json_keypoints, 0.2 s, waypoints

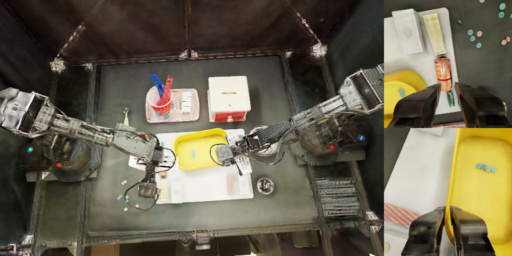R -76 -91 51, -12 54 -83, 97 26 2, 5. L -83 139 100, 1 2 -100, 17 99 3, 20. Camera -289 27 976, 36 -2 -93, -6 -100 -1
{"right": {"points": [-60.9, -156.5, 151.0, -88.0, -94.7, 51.0, -63.7, -88.1, 51.6]}, "left": {"points": [-85.0, 135.8, 219.6, -80.1, 158.3, 100.1, -86.7, 119.2, 99.1]}}

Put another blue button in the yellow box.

{"right": {"points": [-61.2, -155.6, 151.3, -85.8, -93.3, 51.3, -66.5, -88.2, 51.7]}, "left": {"points": [-106.4, 187.6, 204.7, -103.8, 210.3, 85.2, -106.0, 170.8, 84.2]}}
